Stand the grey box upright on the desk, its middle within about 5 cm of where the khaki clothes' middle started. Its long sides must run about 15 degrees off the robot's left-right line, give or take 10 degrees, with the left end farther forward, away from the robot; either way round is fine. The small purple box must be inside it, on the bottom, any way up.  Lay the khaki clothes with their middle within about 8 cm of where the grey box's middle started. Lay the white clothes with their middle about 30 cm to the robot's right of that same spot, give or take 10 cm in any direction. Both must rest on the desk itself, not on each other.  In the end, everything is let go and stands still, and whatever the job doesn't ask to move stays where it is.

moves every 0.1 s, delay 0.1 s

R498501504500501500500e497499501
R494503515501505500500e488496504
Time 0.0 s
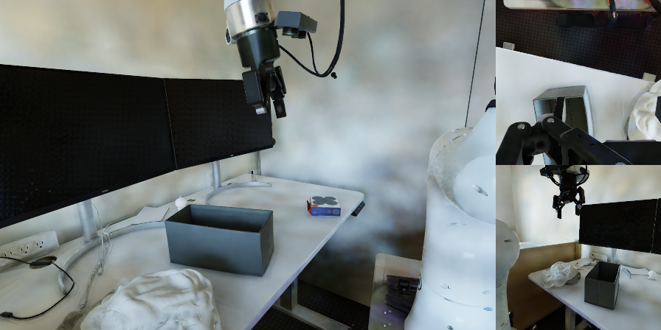C514 R515516390521598503458512410088e608452340

R487506533502510499500e474493509
R480511556504517498500e458489517
R475517581506524497500e440487529
R474525603507529496500e426487542
R477535621507534495500e417492557
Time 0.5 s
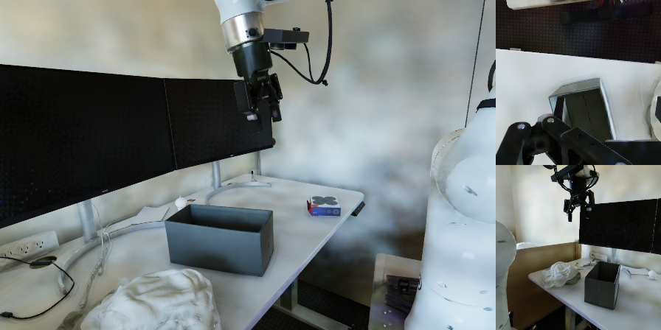C514 R511522412523597503439517423088e596450347

R485546636508537493500e413500571
R489536602506527494500e434503559
R498544609506528494500e437511567
R510553617508531494500e443521575
R510538592508524495500e458518558
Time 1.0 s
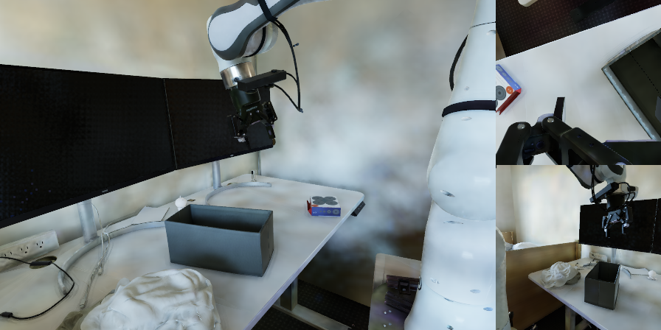C514 R513540452530596500416526452088e575452368

R525553603508526494500e460527569
R538566609508529493500e466537578
R529550585507523495500e475531562
R541563590507524495500e480540570
R551571589508525494500e486547572
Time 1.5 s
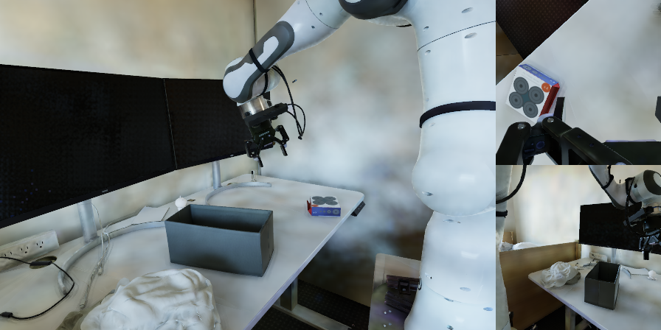C514 R526561482535594497408534479088e566460388

R564579590509527493500e493554575
R548560567506519495500e496544557
R549559560505518495500e501545553
R544552551506516495500e503542545
R541544544506515496500e505538537
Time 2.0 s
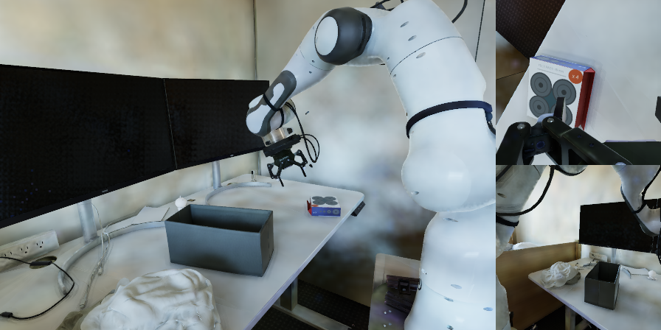C514 R550588506540591492409541507088e565475409

R532533535505511497500e505530528
R518518525504507498500e503520518
R506505517504503498500
R499497512504501498500
R497494509503501498500
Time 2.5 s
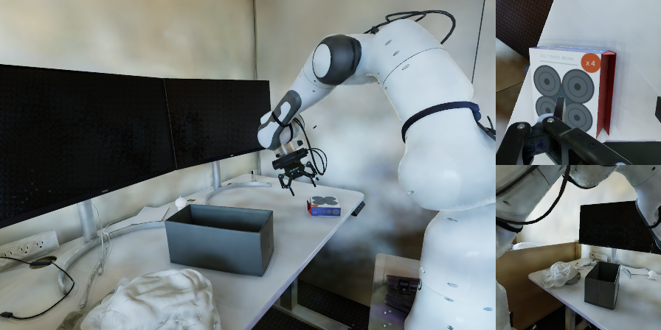C514 R557596511541591490410542514088e566482416

R497494508503501499500
R499495507
R500496505
R500498503
hold
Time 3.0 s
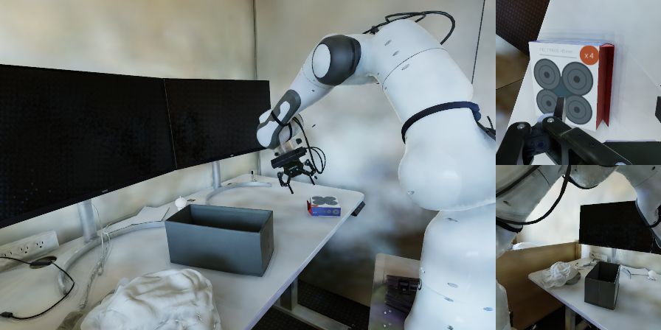C514 R557595513541591493411542516088e566482416

hold
hold
hold
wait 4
R501506501500500500460
R502512502500500500460
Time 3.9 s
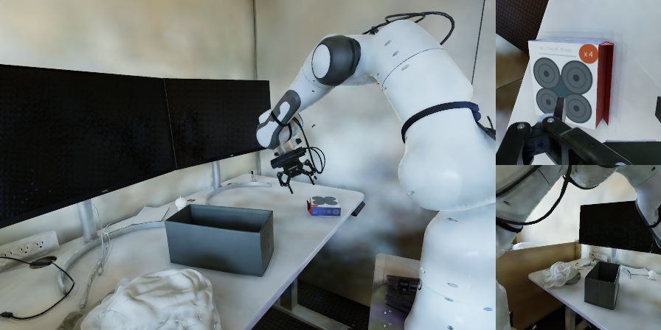C514 R557595513541591493411542516086e566483416

R503517504500500500460
R503521506500500500460
R504522508500500500460
R504522510501499501460
R504522510501499501468
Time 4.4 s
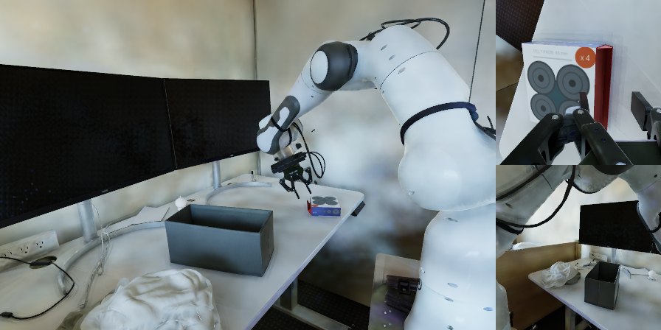C514 R558602513542590491411543515033e565487419

R504521510502499501477
R505521509501500501487
R506520508
R506516507
R506513506
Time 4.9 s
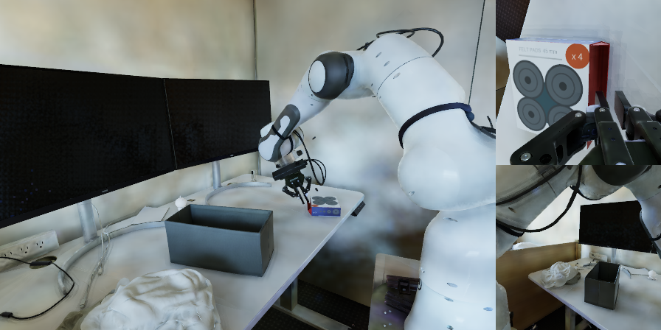C514 R559609515542590490411543515014e566490421

R506510505
R506509504
R507509504
R506508503
R506507503502499500492
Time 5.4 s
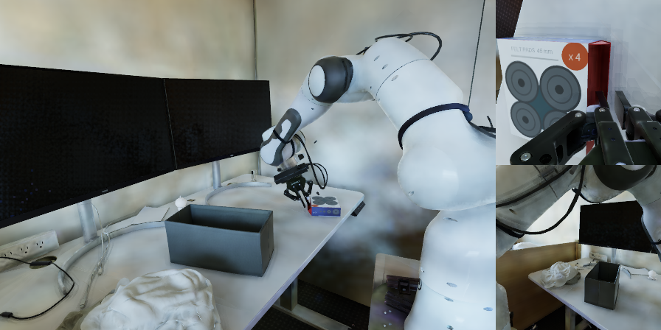C514 R560612515542590490411543515014e566492422

R505506503502499500492
R505505502502499500494
R505504502
R505503502502500500493
R505502502502500501493
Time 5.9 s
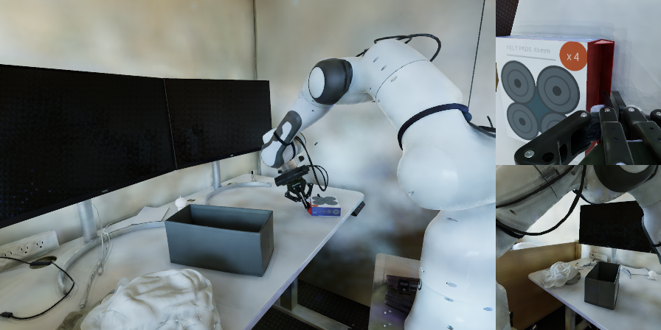C514 R561613515542590491411543515006e566493423

R505501502502500501493
R504502501501499501494
R504502501501499501495
R504502501501499501495
R504502501
R504502501
R504502501
R504502501
R504502501
R504502501
R504502501
R504502501
R504502501
R504502501
R504502501
R504502501
R506492501
R507481500
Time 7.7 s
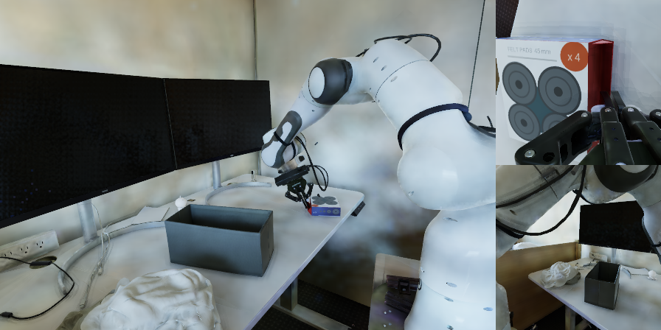C514 R561613515542590491411543515005e566492422

R511461499
R513443497
R512426491
R510417484
R497419471497493502497
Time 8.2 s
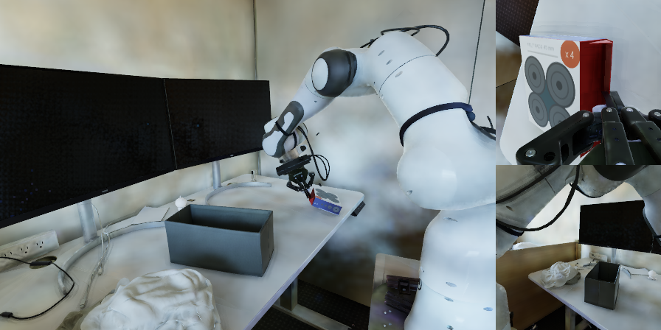C514 R563594518543590494411543517003e568484417

R484426460496488504497
R469438448495485506497
R461446441494483506497
R458451438494482506497
R458453437493482507497
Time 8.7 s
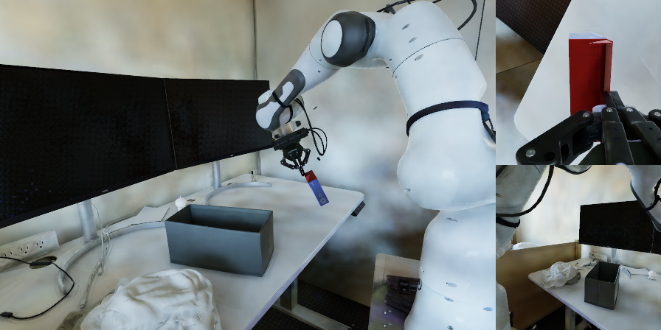C514 R552574509540592498408540503003e569471406

R459454438493482507497
R461453439494482507497
R462453441494482507497
R462454441494482507497
R461455441494482507497
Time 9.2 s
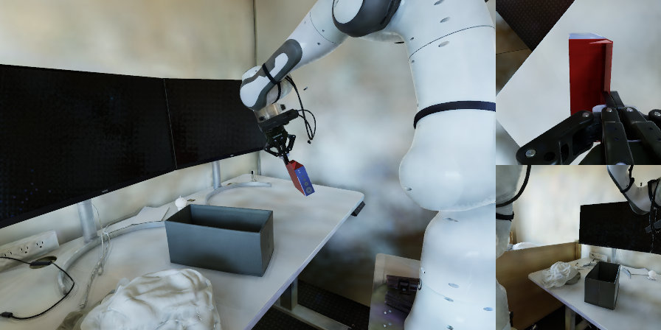C514 R533557493534594501408533482003e569461393

R461457442494482506497
R465465445494483506497
R468473449495483506497
R474481455495485506497
R476488456494483506497
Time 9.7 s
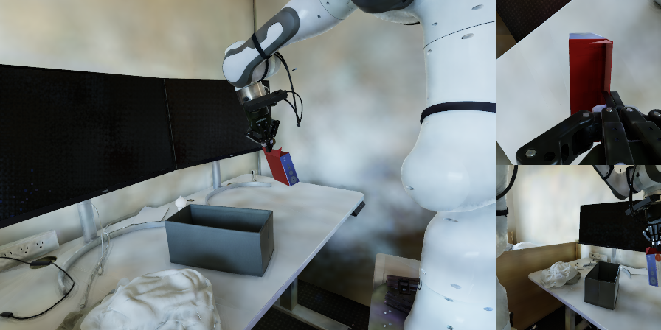C514 R516544477527596504412526461003e570456381

R475492456494480507497
R482495463494483506497
R480497462495482507497
R477500461495480508497
R480501466496482508497
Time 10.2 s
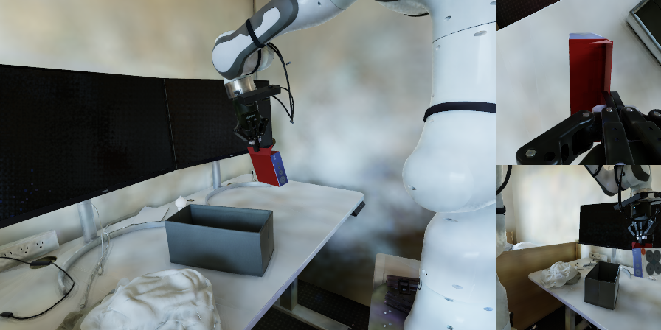C514 R507542467522598503420520444003e570454377

R477502464496481508497
R475502462496480508497
R479501466497483508497
R477501465497482508497
R475501463497480509497
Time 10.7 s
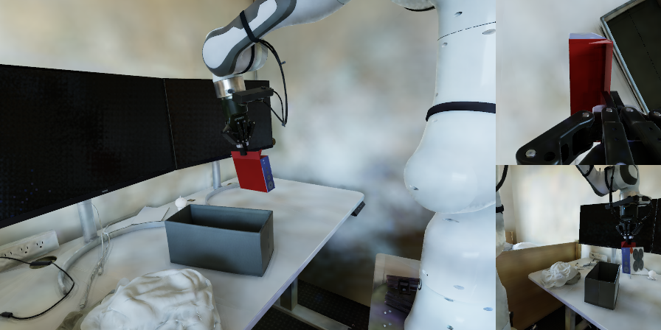C514 R495543455515599502434511426003e570453372

R480501468497482508497
R478502465497482509497
R477502465496481509497
R480501468497483508497
R482501471497484508497
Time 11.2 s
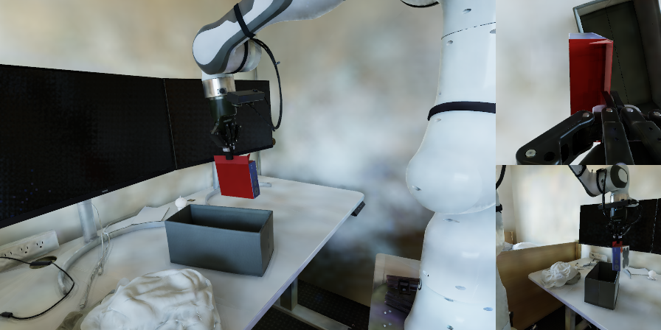C514 R485544444508600499450504413003e570452370

R484500474498486507497
R487500477498488507497
R490500480498489506497
R492500482499491506497
R496500487499493505497
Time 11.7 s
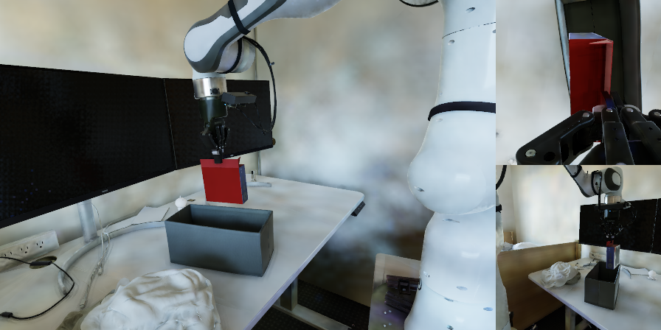C514 R479544439505600498461500408003e569452369

R497500488499494505497
R497500488499494505497
R496500488499494505497
R496500487499494505497
R496500487499495505497
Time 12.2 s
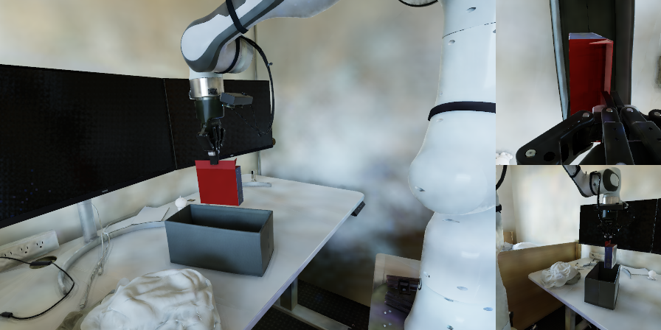C514 R477544436503600497466498406003e569452368

R498500490499496505497
R500500492500497504497
R502500494500498504497
R502500494500498504497
R503500494500498504497
R503499494500498504497
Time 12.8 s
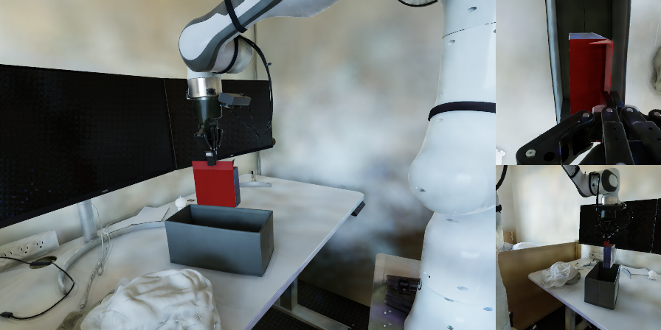C514 R475544435501600496469497405003e569452368

R504499495500499503497
R505498497
R504498500
R503499501
hold
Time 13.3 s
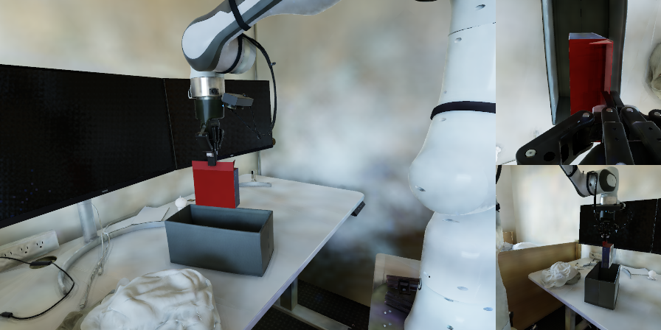C514 R476544433499600497469496405003e571451366

hold
R498501501
R497501501
R497501501
R497501501
R497501501
R497501501
R497501501
R497501501
R498500501
R498500501
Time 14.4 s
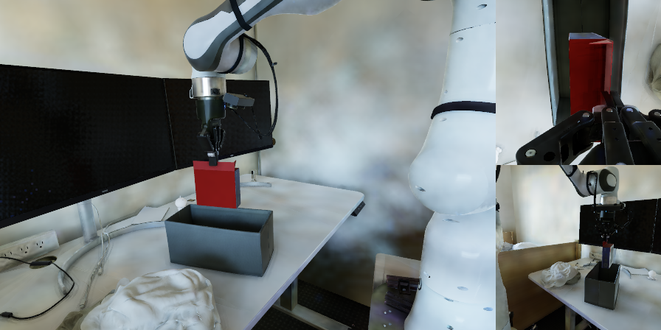C514 R477544433499600496469496405003e571451365

R498499502
R498499501
R499499501
hold
hold
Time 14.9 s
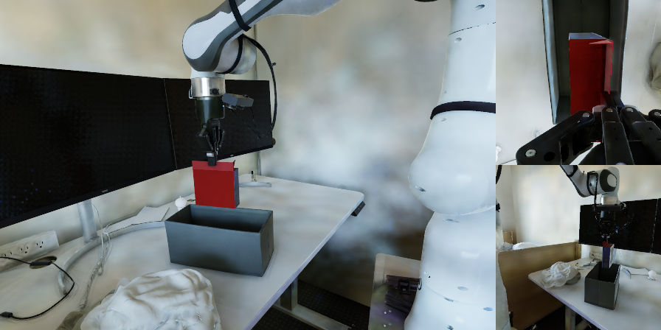C514 R476544434499600496469496405003e570451366

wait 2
R503511496
R505522494
R506536493
R507547493
R507553494
R506540495
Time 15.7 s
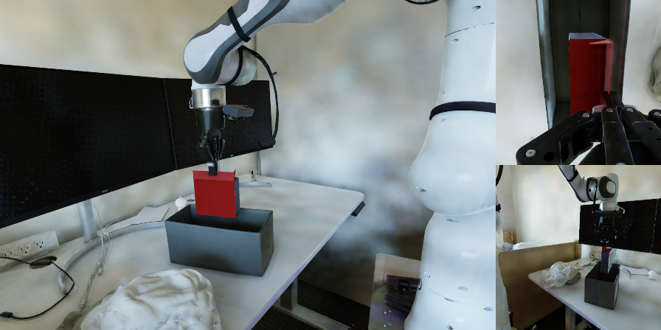C514 R476555432499600495470495405003e569452368

R506539497
R505540499
R505543500
R506535500
R505533500
